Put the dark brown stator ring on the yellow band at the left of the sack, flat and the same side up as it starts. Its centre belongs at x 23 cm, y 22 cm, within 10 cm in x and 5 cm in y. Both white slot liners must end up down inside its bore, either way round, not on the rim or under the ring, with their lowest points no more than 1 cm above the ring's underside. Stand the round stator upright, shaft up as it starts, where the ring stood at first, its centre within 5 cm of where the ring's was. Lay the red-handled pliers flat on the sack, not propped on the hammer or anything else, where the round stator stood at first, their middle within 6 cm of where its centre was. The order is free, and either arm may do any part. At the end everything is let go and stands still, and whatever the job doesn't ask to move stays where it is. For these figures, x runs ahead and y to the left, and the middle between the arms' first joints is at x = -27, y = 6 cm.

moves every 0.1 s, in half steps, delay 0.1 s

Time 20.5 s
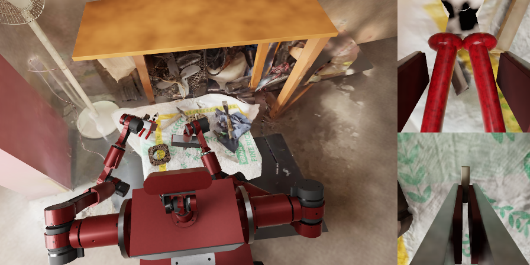C559 R473795403484597518599516502004e526754332 L423791444522586546591499458051e386760341

R377496479516450506498
R383502480512466505498
R389508480506478503498
R419510484502488500498
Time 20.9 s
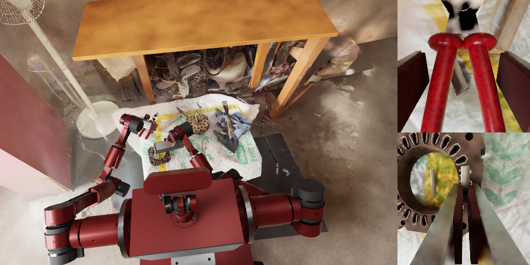C559 R447795399474594521592518534004e520749332 L423791444522586546591499458051e386760341

R447508490
R474506495
R494500499
hold
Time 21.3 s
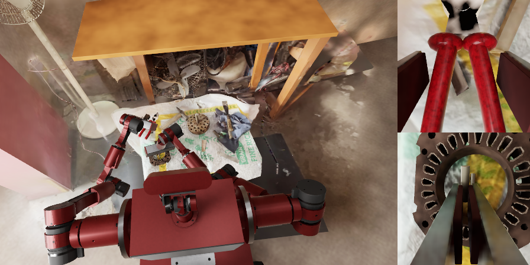C559 R437797396473594520591518537004e516743333 L423791444522586546591499458051e386760341

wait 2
R495522506
R489544513
R489544511
R491536509
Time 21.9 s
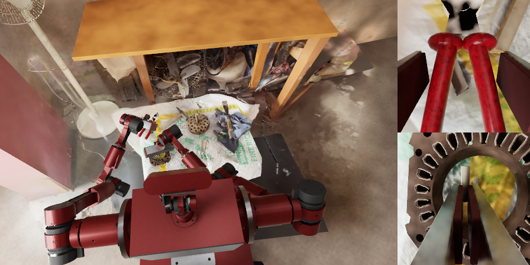C559 R435802398473594521591518537003e516742334 L423791444522586546591499458051e386760341

R495518506
hold
hold
hold
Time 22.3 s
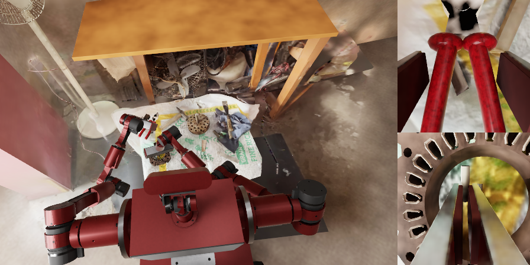C559 R434806398473594520591518538003e516741336 L423791444522586546591499458051e386760341

hold
R500500500500500500520
R500500500500500500520
R507482495500500500505
R511462491
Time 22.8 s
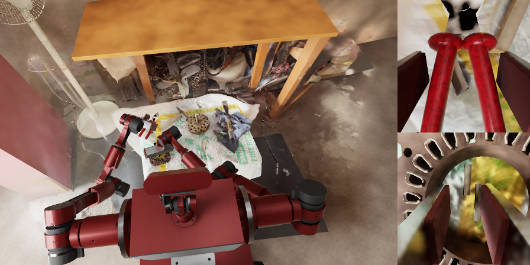C559 R434805399473594521591518537023e516741336 L423791444522586546591499458051e386760341

R523440496
R534430498
R552436521509498495500
R570448545513496491500
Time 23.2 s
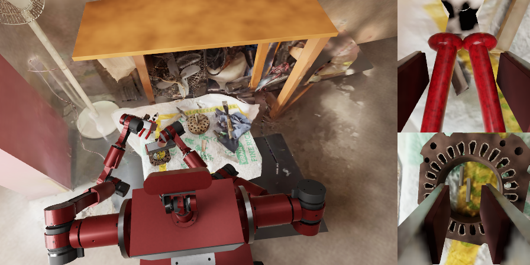C559 R440791399473594522591517538023e517743334 L423791444522586546591499458051e386760341

R578454558513496489500
R582456563515496490500
R584456565515496490500
R584456567513498487500
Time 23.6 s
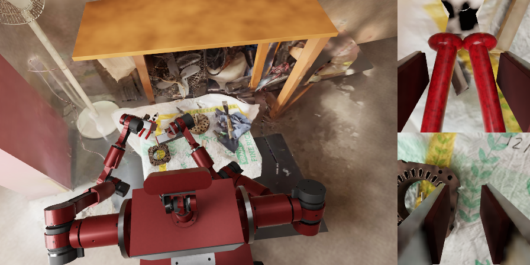C559 R456781411479593531590506542023e522746339 L423791444522586546591499458051e386760341

R584456567513498487500
R584456565515496490500e529502531
R586460567513496489500e531502529
R586464567511498491500
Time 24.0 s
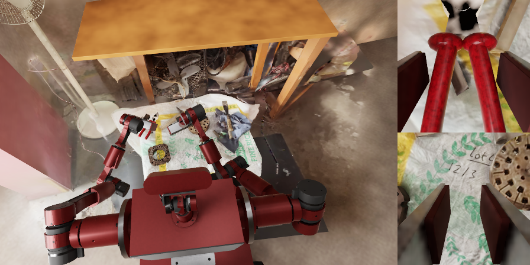C559 R475772426487590541589493545023e529747347 L423791444522586546591499458051e386760341

R582474563507498495500
R578484560
R558490544
R539494530
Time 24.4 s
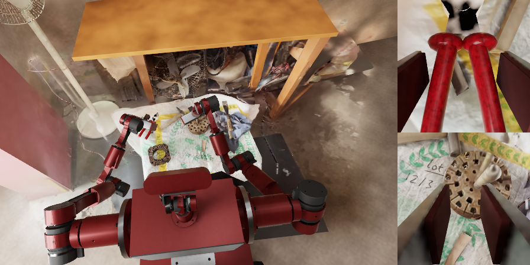C559 R492767439490589544588488546023e537747355 L423791444522586546591499458051e386760341

R519498514
R506498505
hold
Re493500493
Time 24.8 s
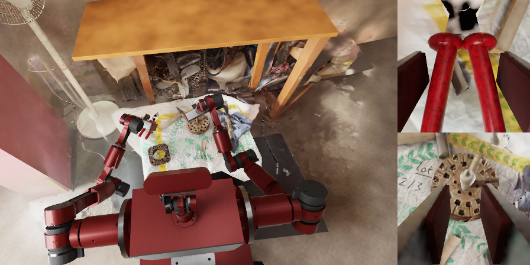C559 R495766442489589544588488546023e540746357 L423791444522586546591499458051e386760341

R501518508500500500520
R504534517500502500520
R499554526
R495568534
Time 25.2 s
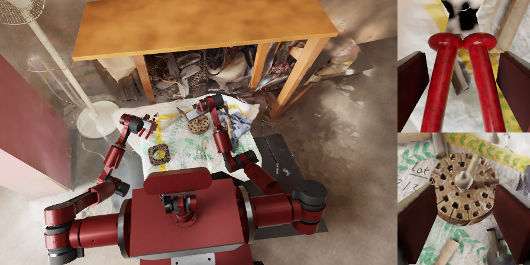C559 R495771444490589544588488545043e540747357 L423791444522586546591499458051e386760341

R495558528
R496540520
R497518508
hold
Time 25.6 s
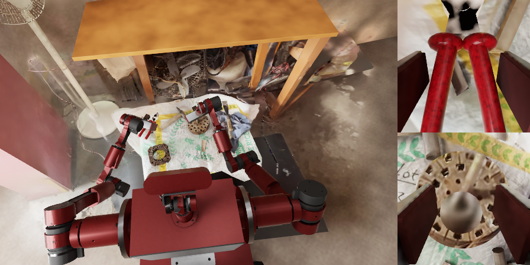C559 R495782449490589544588488545043e541748357 L423791444522586546591499458051e386760341

hold
hold
hold
R500500500500498500460
R500500500500498500460
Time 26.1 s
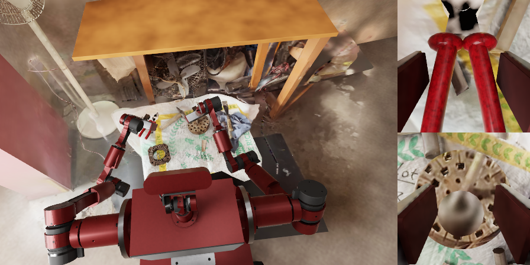C559 R495782449490589544588488545030e541748357 L423791444522586546591499458051e386760341

R500500500500500500484
R500500502500500500486
R500500502500500500486
R500500500500500500486
R500488500
R500476500
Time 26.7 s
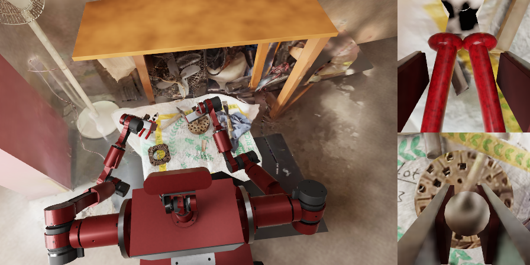C559 R494782449489589544588488546015e541747357 L423791444522586546591499458051e386760341

R498460498
R496446498
R488452483
R480466464
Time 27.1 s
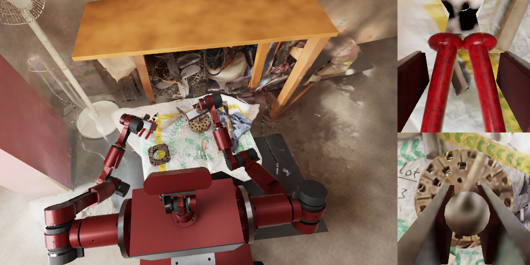C559 R496775448491590542589488545016e540746358 L423791444522586546591499458051e386760341

R470484441
R462496424e464526442
R457500413e459526433
R451498408
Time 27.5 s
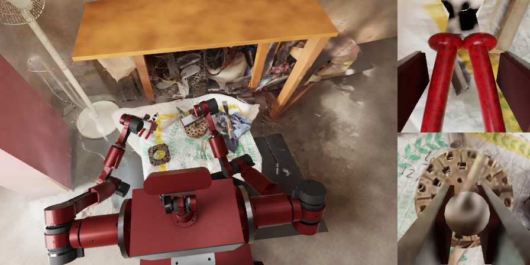C559 R489772434491590542589488545016e534749350 L423791444522586546591499458051e386760341

R453498409
R455498409
R457500413
R460500419
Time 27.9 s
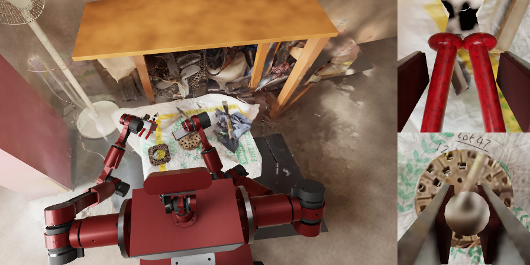C559 R480772414491590542589488545016e528753337 L423791444522586546591499458051e386760341

R470514443
R480528462
R490534483
R496532496
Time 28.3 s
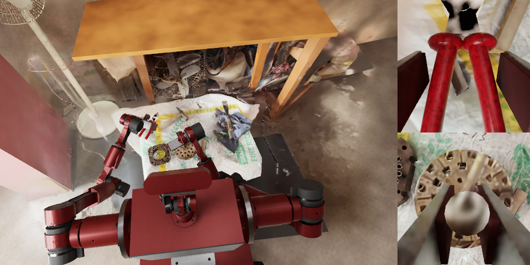C559 R474777403491590542589488545016e525756327 L423791444522586546591499458051e386760341

R498524500
R498518500
R498514502
R498514502
